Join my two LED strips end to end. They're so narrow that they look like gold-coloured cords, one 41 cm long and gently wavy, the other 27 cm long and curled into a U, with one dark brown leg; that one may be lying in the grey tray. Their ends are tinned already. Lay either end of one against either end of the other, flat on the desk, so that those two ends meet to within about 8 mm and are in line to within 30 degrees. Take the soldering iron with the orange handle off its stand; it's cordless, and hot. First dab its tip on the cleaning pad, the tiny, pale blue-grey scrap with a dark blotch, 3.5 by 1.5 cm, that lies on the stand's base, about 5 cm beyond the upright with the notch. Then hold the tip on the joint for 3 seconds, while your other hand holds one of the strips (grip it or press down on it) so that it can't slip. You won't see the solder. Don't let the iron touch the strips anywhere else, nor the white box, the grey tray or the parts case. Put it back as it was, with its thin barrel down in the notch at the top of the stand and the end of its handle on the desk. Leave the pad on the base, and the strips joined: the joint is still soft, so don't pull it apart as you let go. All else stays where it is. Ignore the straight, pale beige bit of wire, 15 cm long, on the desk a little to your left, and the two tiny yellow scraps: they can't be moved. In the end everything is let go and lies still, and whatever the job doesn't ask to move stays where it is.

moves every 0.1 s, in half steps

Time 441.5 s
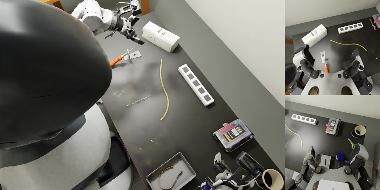C567 R581679254555562556571501430121e495688182 L497674402579559518524497403121e390683365

R479514496491492504490 L488514500500498500494
R456530492484484507490 L477528500501496498494
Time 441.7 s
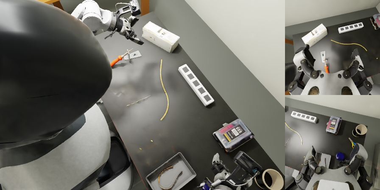C567 R578681254552565556574500433115e495687181 L496675402579559519525497403117e388684364

R443538486479480508481e488460439 L465542500501496498489e439500465
R439542484476480509487e490446428 L460548501501496498492e433496461
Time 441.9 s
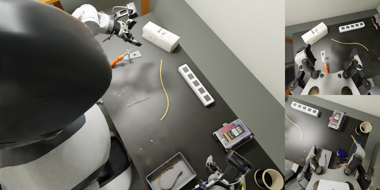C567 R572685253545570555578498438104e494684176 L493679402580557520526497404111e383684360

R456532484478484505492 L467540501502496501495
R454532488480484506486 L468540499500496500490
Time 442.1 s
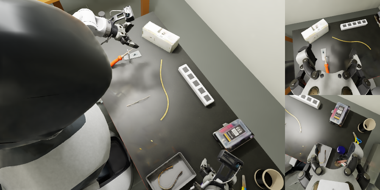C567 R568688252541575552582495443098e493680171 L490683402579557521527498404107e378684356

R445538487478482510487e498450454 L463542499502496497491
R455530489481484507491e501442449 L467538501501496498494
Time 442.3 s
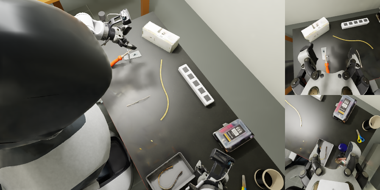C567 R562691251535579550585494448088e493676168 L486687402579556523529498404101e375685351

R456532484478484505486 L468540499500496500491
R446538485477480507488 L464542501501494498491
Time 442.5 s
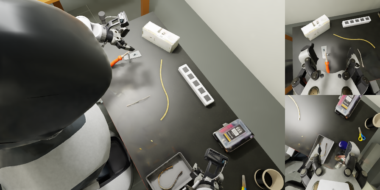C567 R558694249531583546588492454080e493671164 L483691403580556524530499405096e372685347

R452532489483484508492e506448468 L468538499500496500494
R452532489483484508486e510436464 L468538499501496498491
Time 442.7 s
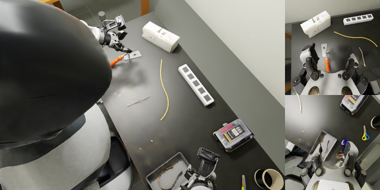C567 R553697249526586543591493459074e493667161 L480694403579555525531499405091e370685342

R445540483474480508487 L462542500502494497492
R452532489480482506492 L466540498500496500494
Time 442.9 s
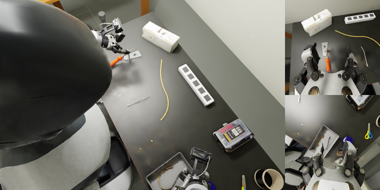C567 R548701247522590537594492466064e495663159 L477698402580554527533499405085e367685338

R451532491481482507486 L467540501500496500490
R442538488478480510487e526428481 L463544503501494498491
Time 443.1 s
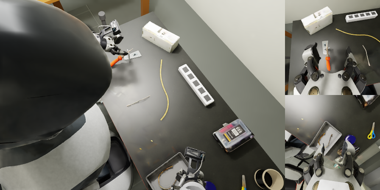C567 R544704247517593533596492472056e496659158 L474702403580553528534500406080e366685334

R451532488481484507492e528420482 L467542501498494499494
R452534482479482508486 L467540501500496500491
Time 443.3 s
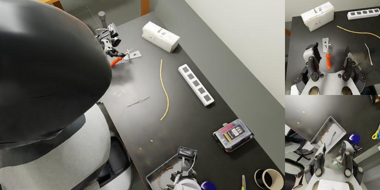C567 R539707245513595528597493478050e499651157 L471706403580553530535500406075e364684330

R444538484478480510487 L462544500501496498492
R454532488481482507492 L467540501500496500494
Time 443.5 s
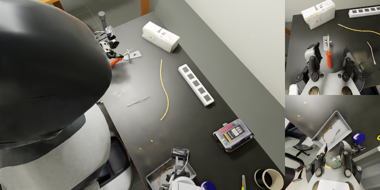C567 R534711244508597522599495485040e502645157 L467710403579552531536500407070e363683326

R455532489482484506487e547412515 L467538501500494500490
R450540486480482506488e570372536 L467538501501494498491
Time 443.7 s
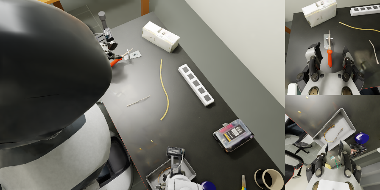C567 R530714244505598518599497489032e507637159 L465713403579551533538500407064e362683323

R446542481479480508492 L465542500500496500494
R464544475483488504494 L472534499501498498493
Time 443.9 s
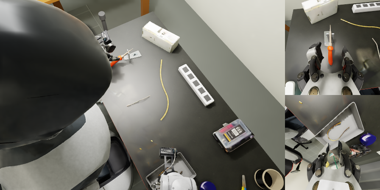C567 R525718242503599512600498495027e513627163 L462717403579551533539500408060e361682320

R473544486492492502500 L476528501501496498493
R472544485491494504500 L478526501498496499495
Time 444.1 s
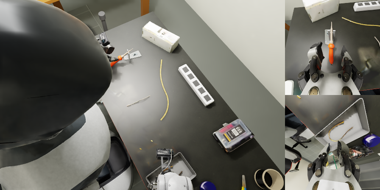C567 R522722241502600510600499497024e516624165 L459719403579550535540500408055e361682319

R477536488493496503500 L484520499
R485526491 L488514500
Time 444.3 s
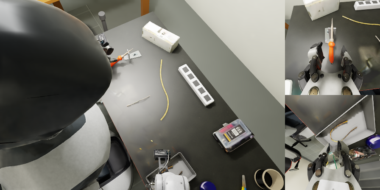C567 R521725241501600508600499499024e518623168 L458721403579550535540500408055e361681318

R490520494 L490510501
R493518496 L493508500
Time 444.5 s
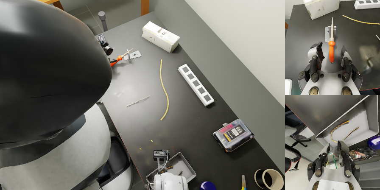C567 R520727240501600508600499499024e519623168 L457722403579550535540500408055e360681318

R494518494 L493508500
R496516495 L494506499502498501500
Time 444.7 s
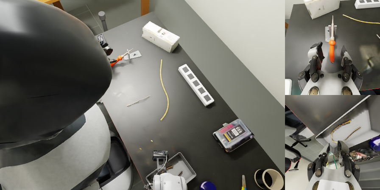C567 R519729240501600508600499499024e520623169 L457722403579550535541500409055e360681317

R495514497 L496506500
R495512497 L497504498
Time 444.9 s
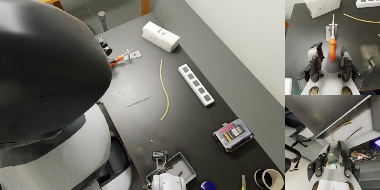C567 R519730240501600508600500499024e520623170 L456723403579550536541501409055e360681317

R497512498 L496504500
R498510496 L496506500
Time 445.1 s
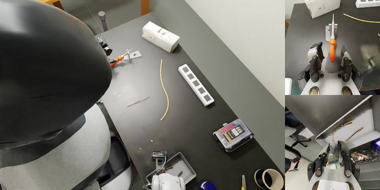C567 R519731239501600508600499499024e521623170 L456723403579550536541501409055e360681317

R499506497 L497504501
hold
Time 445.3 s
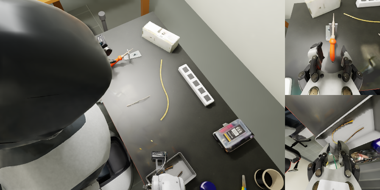C567 R518731239501600508600499499024e521623170 L456723403579550536541501409055e360681317

hold
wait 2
R497514498
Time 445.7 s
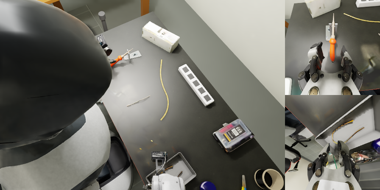C567 R518731239501600507600499499024e521623170 L456723403579550536541501409054e360681317

R494526499
R493542496 L498516499
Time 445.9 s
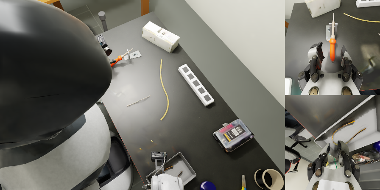C567 R518735239501600508600499498024e523624172 L456724403579550536541501409054e360681317

R495552497 L497532501499500497500
R494546494 L498542499
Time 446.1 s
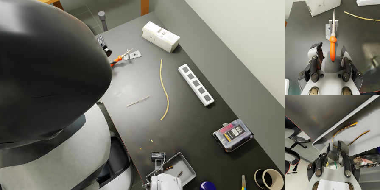C567 R518740239501600508600499498024e525625176 L455727403579550536541500409054e361681316

R494534494 L500542500
R497522498 L503538499
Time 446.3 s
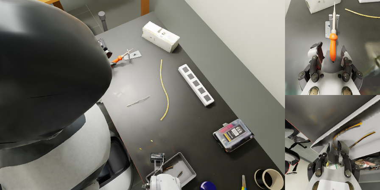C567 R518742239501600508600499498024e527625177 L455731403579550536541500409054e361682317

R498516499 L504532498
R500508500 L504518498
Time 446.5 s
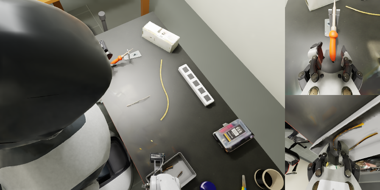C567 R517744239501600508600500499024e528626178 L455734403579550536541500409054e362682317

R500506500 L503516499
R500504500 L504516500
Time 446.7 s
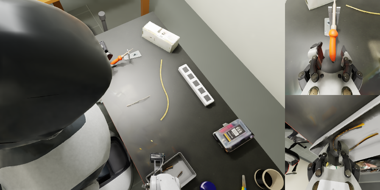C567 R517744239501600507600500499024e528626179 L455736403579550536541500409054e362683317

R500504500 L503516499
L503510499
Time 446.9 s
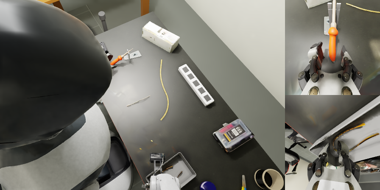C567 R517745239500600507600500499024e528626179 L455738403579550536541500409054e363683317

R500502500 L503510499
R500504500 L504510500
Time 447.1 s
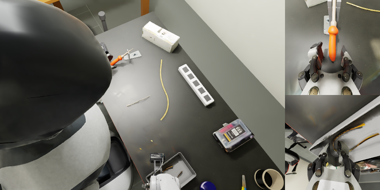C567 R517745239501600507600500499024e528626179 L455738403579550536541500409054e363683317

R500504500 L504510500
R501504498 L504510500
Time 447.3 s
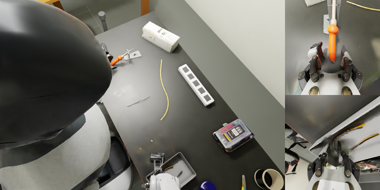C567 R517745239501600507600499499024e528626180 L455740403579550536541500409054e363684317

R501504498498500499476 L503506499500500500460
R501504498498500499476 L502500501500500500460
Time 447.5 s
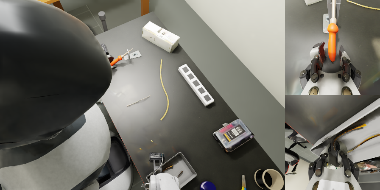C567 R517745239501600507600499499009e529627180 L455740403579550536541500409033e364684318

R504504498498500499486 L502498501500500500460
R502502497 L502498501500500500476
